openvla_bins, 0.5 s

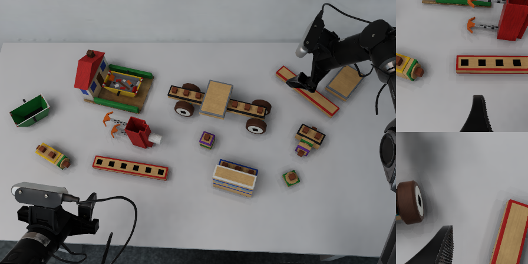R 249 -163 871, -47 6 88, 45 -84 30, 99. L -239 128 702, 16 -41 90, 98 15 -11, 56. Camera 849, -6 -41 -91

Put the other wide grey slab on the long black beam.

174 130 139 132 126 145 255 128 128 128 128 128 128 145
